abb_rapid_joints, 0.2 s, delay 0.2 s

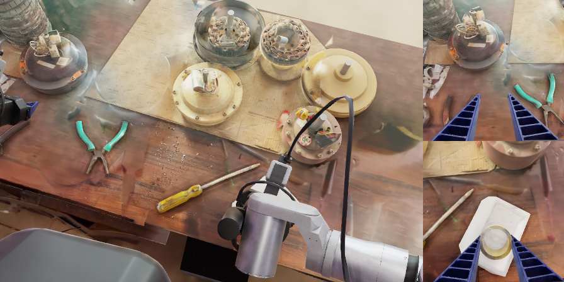R joints -62 -64 80 -126 -35 74 9, 362 -204 70, 47 -7 -88, -16 -99 0, 47. L joints -10 42 15 -112 43 77 86, 452 384 153, 64 -5 -76, -7 -100 0, 46. Camera 128 -125 972, 36 8 -93, 22 -98 0
T_ROB_R: MoveAbsJ [-62.3,-63.7,79.9,-126.1,-35.1,74.3,8.6], vmax, fine, tool0;
T_ROB_R: g_MoveTo 47.4;
T_ROB_L: MoveAbsJ [-10.0,42.4,14.5,-111.7,42.7,77.4,86.0], vmax, fine, tool0;
T_ROB_L: g_MoveTo 45.7;

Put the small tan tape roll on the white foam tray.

T_ROB_R: MoveAbsJ [-60.0,-61.6,81.6,-122.8,-32.0,72.3,9.0], vmax, fine, tool0;
T_ROB_R: g_MoveTo 3.4;
T_ROB_L: g_MoveTo 46.2;
